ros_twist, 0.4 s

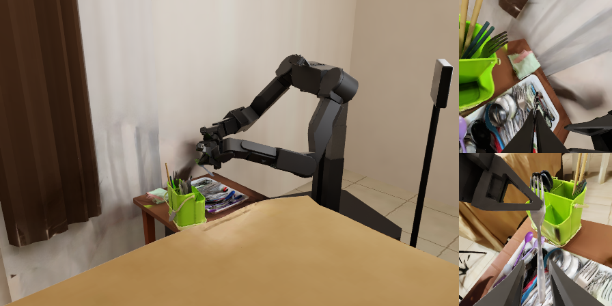R 517 -12 197, 44 79 -43, 77 -58 -27, 27. L 574 64 211, 54 -64 -55, -25 -74 62, 2. Camera 1048 1676 868, -33 -88 -34, -94 35 0

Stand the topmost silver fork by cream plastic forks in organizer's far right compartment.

right_twist: {linear: {x: -0.100, y: -0.039, z: 0.002}, angular: {x: 0.00, y: 0.01, z: -0.68}}
right_gripper: {position: 0.050}
left_twist: {linear: {x: 0.060, y: 0.055, z: 0.110}, angular: {x: 0.54, y: -0.28, z: 0.39}}
left_gripper: {position: 0.000}
